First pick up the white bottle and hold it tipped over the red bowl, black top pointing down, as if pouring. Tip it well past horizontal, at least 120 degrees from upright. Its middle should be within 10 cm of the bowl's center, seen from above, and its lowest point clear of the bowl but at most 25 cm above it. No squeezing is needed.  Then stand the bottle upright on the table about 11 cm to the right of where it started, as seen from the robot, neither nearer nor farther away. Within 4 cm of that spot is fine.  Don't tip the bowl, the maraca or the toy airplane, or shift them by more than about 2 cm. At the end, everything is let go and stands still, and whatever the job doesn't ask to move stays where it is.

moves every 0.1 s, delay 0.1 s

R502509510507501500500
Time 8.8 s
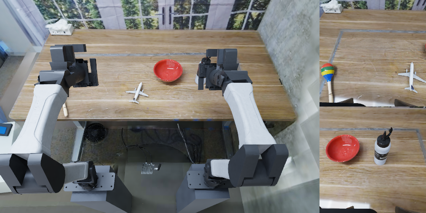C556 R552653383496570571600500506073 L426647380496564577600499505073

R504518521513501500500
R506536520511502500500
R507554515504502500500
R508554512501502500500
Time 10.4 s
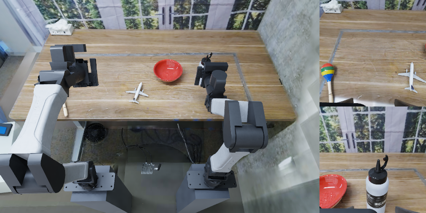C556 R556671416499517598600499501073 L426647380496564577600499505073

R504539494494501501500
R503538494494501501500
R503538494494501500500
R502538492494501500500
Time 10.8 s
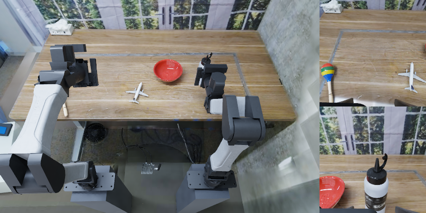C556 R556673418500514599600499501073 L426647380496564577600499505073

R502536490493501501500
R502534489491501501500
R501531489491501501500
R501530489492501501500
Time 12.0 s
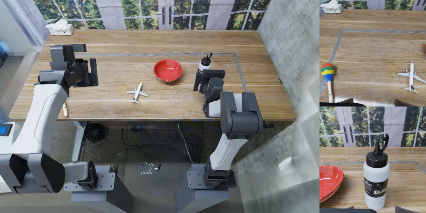C556 R557682416500520598600500500073 L426647380496564577600499505073

hold
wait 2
R502500513502500500500
R504500526503500500500
R505499539504499500500
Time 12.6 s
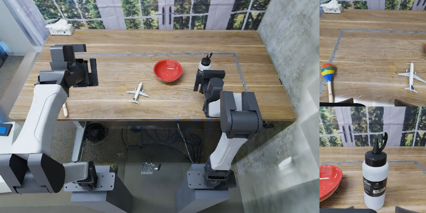C556 R557685416501521598600500499073 L426647380496564577600499505073

R503487550508499500500
R500480546510498500500
R498482542509498500500
R498485539509498500500
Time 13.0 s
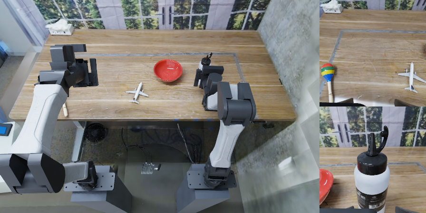C556 R559687428502519598600500498073 L426647380496564577600499505073

R497486535507498500500
R497486528506498500500
R496485521505498500500
R496486517504498500500
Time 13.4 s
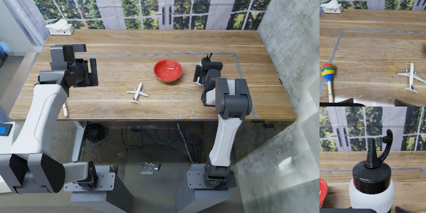C556 R559687436502515599600500498073 L426647380496564577600499505073

R496488514503498500460
R496488512503498500460
R496489511503498500460
R496489510503498500460
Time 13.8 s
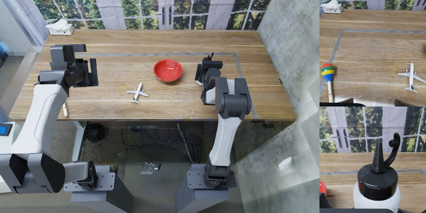C556 R559686437502514599600500498058 L426647380496564577600499505073

R496489510503498500460
R496489510503498500460
R496476508503498500490
R496463506
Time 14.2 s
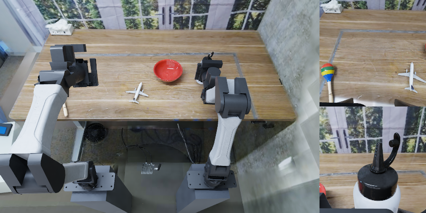C556 R559686439502514599600500498058 L426647380496564577600499505073

R497440503503499500490
R497415503506499500490
R498418505510499500490
R498432506513499500490
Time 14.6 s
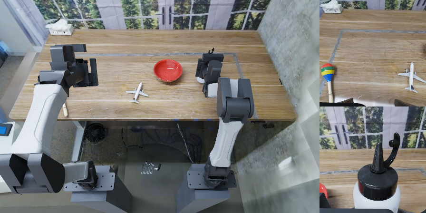C556 R559678439502521598600500498058 L426647380496564577600499505073

R498462501508499500490
R497483498503499500490
R497485498503499500490
R497484498503499500490
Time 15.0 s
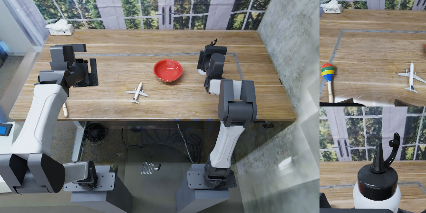C556 R559669440502515599600500498058 L426647380496564577600499505073

R498485498503499500490
R499486498503499500490
R499489499
R499495499
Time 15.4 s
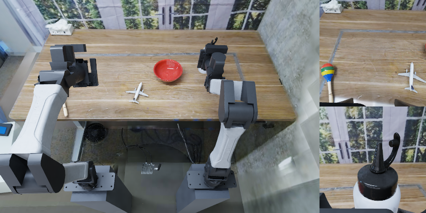C556 R559666440501513599600500499058 L426647380496564577600499505073

hold
hold
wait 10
R489494503497502492490
R478487505493503485490
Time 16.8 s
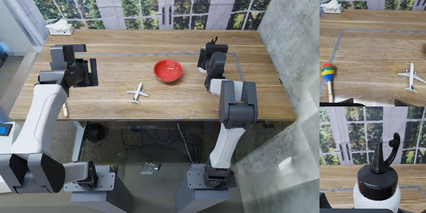C556 R559665440501513599600499499058 L426647380496564577600499505073

R467478511494504481490
R463465516499504479490
R468464517501506479490
R485478511500507484490
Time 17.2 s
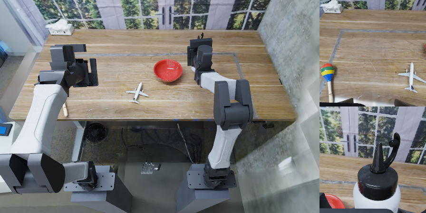C556 R545662441501522598599485502058 L426647380496564577600499505073

R486489511496508481490
R482500512492508479490
R486502513494508481490
R482506511493506479490
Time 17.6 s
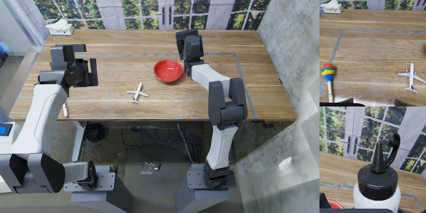C556 R535654444509522597594467499058 L426647380496564577600499505073

R486510510491507478490
R490510510492507480490
R491509509492507479490
R493508508492507479490
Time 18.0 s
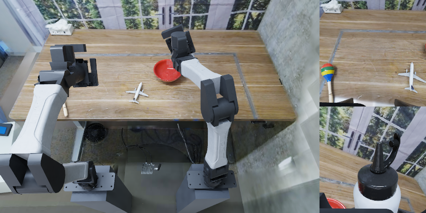C556 R529654445515527595588453499058 L426647380496564577600499505073

R494508508493506480490
R497510506494505484490
R498511505494505484490
R497511506493505483490
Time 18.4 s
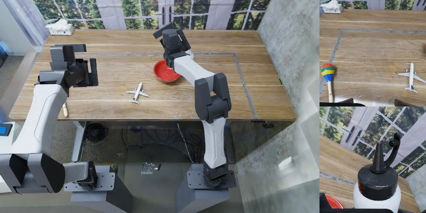C556 R526653447523528593579439499058 L426647380496564577600499505073

R495511506492505481490
R495512505493504484490
R495512504491505480490
R496512504489506476490
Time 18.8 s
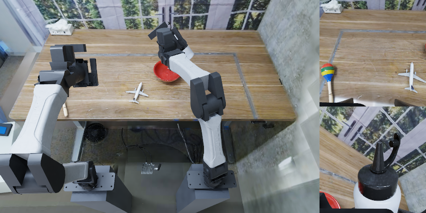C556 R524653447529530591570429501058 L426647380496564577600499505073

R498512504487501469490
R499512503485496464490
R502512502480492454490
R502512503477489447490
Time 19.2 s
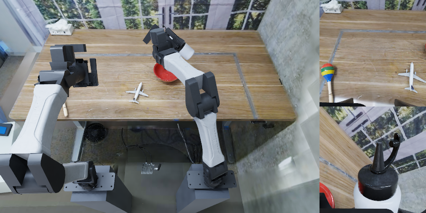C556 R524652448535529589547412511058 L426647380496564577600499505073

R501514503474486442490
R500520501471485439490
R499526500468485437490
R499523500468485436490
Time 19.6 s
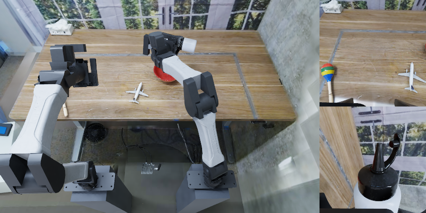C556 R524651448535527590502404528058 L426647380496564577600499505073

R498517500473487445490
R497514500477489453490
R498510500484493468490
R499506499490496479490
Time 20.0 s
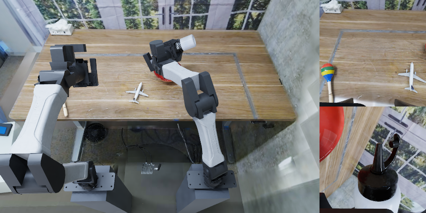C556 R524655449536529589453424544058 L426647380496564577600499505073

R500505499494499488490
R501506498496500492490
R501506498497501494490
R502506498497501495490
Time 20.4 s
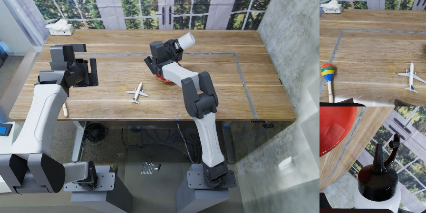C556 R523655449536529589444431546058 L426647380496564577600499505073

R501506498498501496490
R501506498498501498490
R500505499
R499503500
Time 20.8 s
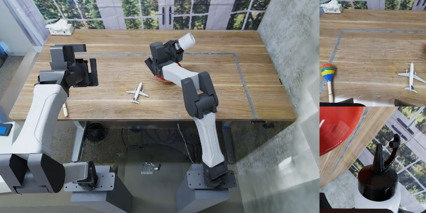C556 R524656449538529588442434547058 L426647380496564577600499505073

R499503500
R499503500
R499503500
R499503500
R499503500
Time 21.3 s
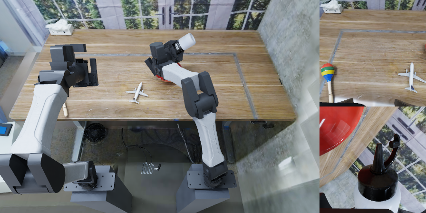C556 R524656448538529588442434548058 L426647380496564577600499505073

R499502500
R499502501
R499502501
hold
hold
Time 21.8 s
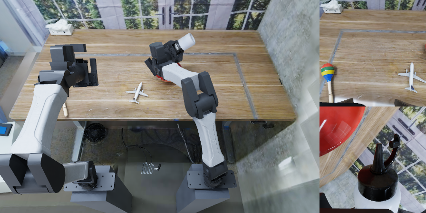C556 R524656448538530588442434548058 L426647380496564577600499505073

R500501501506503511490
R499501501511507522490
R499501501519513540490
R499498503526517555490
R499495503532521565490
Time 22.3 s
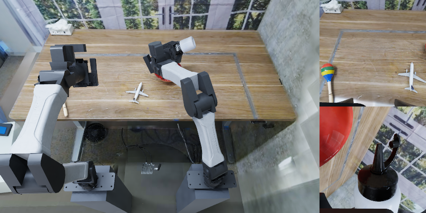C556 R524657448538531587462420546058 L426647380496564577600499505073

R500495503535523570490
R499498503533522566490
R500501504530520561490
R507502503524514550490
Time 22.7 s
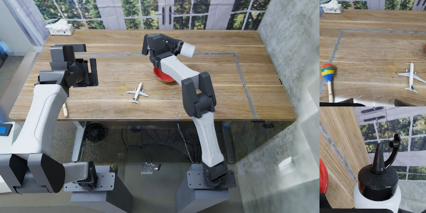C556 R523656447538531587527406521058 L426647380496564577600499505073

R515499502521508541490
R531496499518505533490
R543490495515503528490
R538481495513501523490
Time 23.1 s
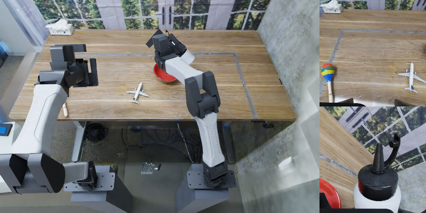C556 R528662447535531588563422502058 L426647380496564577600499505073

R537478495512499520490
R535480494512498519490
R537485492512497519490
R527487495509497514490
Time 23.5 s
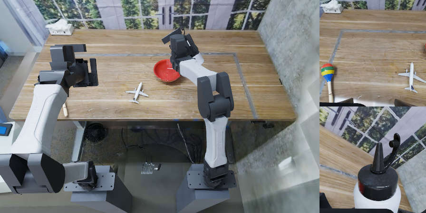C556 R541660445533528590577436492058 L426647380496564577600499505073

R528488495508498514490
R531488494510497515490
R536488492512497517490
R527486494509498513490
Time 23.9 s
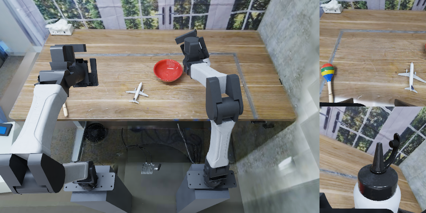C556 R554662444529527592586450488058 L426647380496564577600499505073

R529487494509498513490
R530489494511497515490
R533492492512496517490
R525491493509497512490
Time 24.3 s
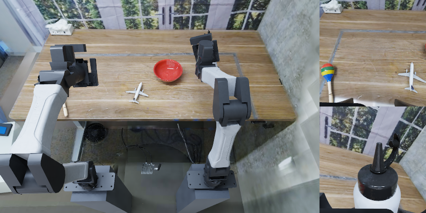C556 R565663442526524593592464483058 L426647380496564577600499505073

R526494493509498513490
R526496493510497514490
R529500492511496516490
R522497493509497512490
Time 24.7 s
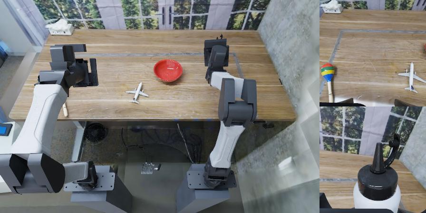C556 R574666441525522594595476480058 L426647380496564577600499505073

R519504494509498512490
R515513496510497514490
R514526496509496516490
R512530496503497513490
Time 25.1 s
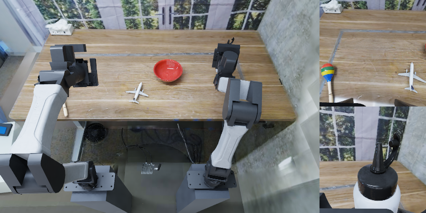C556 R582667440524513596597490477058 L426647380496564577600499505073

R508539495498498509490
R502533497499497504490
R501529498500497502490
R500528498499497502490
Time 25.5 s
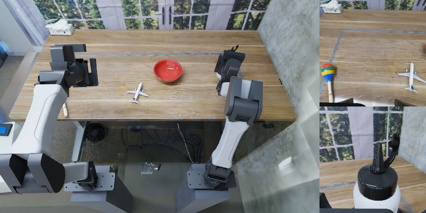C556 R586676439523513596597499477058 L426647380496564577600499505073

R500521498499498501490
R501518498
R502515498
R502516497
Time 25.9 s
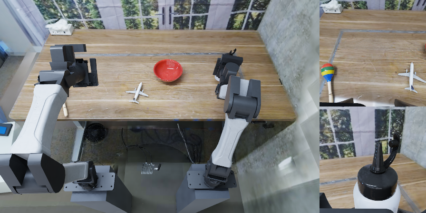C556 R586680439522513597598499478058 L426647380496564577600499505073

R501518496
R502517497
R502516497
R502516497
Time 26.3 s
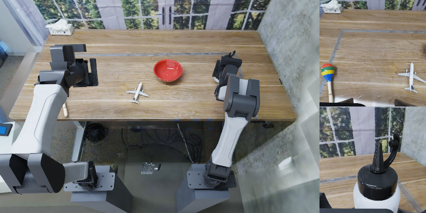C556 R586683439522513597598499478058 L426647380496564577600499505073

R502513497
R502511497
R502508497
R502507497
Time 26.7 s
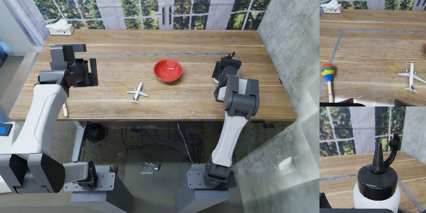C556 R585685439522514597598499478058 L426647380496564577600499505073

R502507497
R502507498
R502505498
R501503499
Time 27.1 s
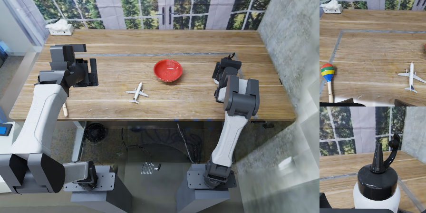C556 R586686439521513597598500479058 L426647380496564577600499505073

R501503499
R501503499
R500503499
R500503499
R500503499
R500503499
R500503499
R500503499
R500503499
R500503499
R500502500
R500502500
R500502500
R500502500
R500502500
R500502500
hold
R500502500499500501516
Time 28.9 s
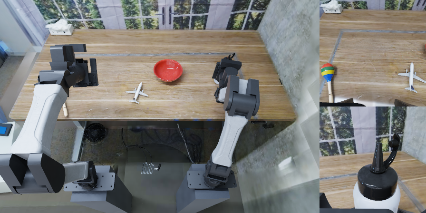C556 R586686439520513597598500480058 L426647380496564577600499505073

R500502500499500501516
R500501500499500500516
R500495501
R501487502503500499500
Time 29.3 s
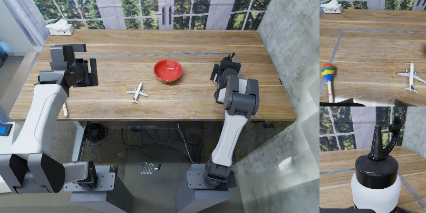C556 R586690438520517596598500480074 L426647381496564577600499505073

R500486503503500499500
R497486490502500500500
R494485477500500500500
R491479466497500501500
R491468466497500501500
